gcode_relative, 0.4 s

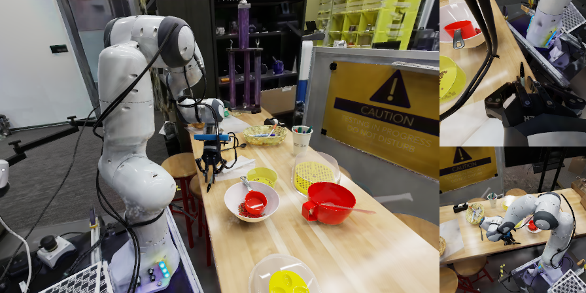R 271 163 18, -40 -53 -75, -80 60 1, 25. Camera -4 -505 551, 39 79 -47, 88 -47 -6

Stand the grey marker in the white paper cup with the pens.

G91 G1 X0.5 Y0.2 Z-0.5 A0.0 B-0.3 C0.3 S0.0
